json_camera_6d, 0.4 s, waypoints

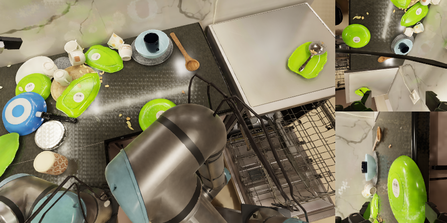R -17 82 751, -22 -68 70, 14 69 71, 88. L -271 -156 322, 50 -24 83, -48 -87 4, 88. Camera 771, -6 -41 -91
{"right": {"position": [-0.017, 0.082, 0.751], "rotation": [0.966, -0.251, 0.055, 0.139, 0.691, 0.709], "gripper": 0.088}, "left": {"position": [-0.271, -0.156, 0.322], "rotation": [-0.720, 0.422, 0.552, -0.483, -0.875, 0.038], "gripper": 0.088}}

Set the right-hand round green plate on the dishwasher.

{"right": {"position": [-0.020, 0.075, 0.784], "rotation": [0.966, -0.252, 0.055, 0.139, 0.691, 0.710], "gripper": 0.087}, "left": {"position": [-0.271, -0.155, 0.322], "rotation": [-0.720, 0.422, 0.551, -0.483, -0.875, 0.038], "gripper": 0.088}}
